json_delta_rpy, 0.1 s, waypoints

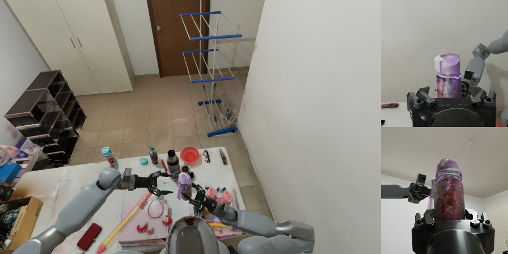R 353 10 439, 42 75 52, 87 -49 1, 64. L 351 72 506, 1 -94 -34, -100 -1 1, 85. Camera -74 -5 1375, 68 -4 -73, -10 -99 -3

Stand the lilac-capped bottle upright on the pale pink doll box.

{"right": {"position": {"x": -1.3, "y": 1.8, "z": -0.9}, "rotation": {"roll": 0.3, "pitch": 0.2, "yaw": 0.0}, "grip": 0.22}, "left": {"position": {"x": 0.3, "y": 0.1, "z": -0.1}, "rotation": {"roll": 0.3, "pitch": -0.2, "yaw": -0.4}}}
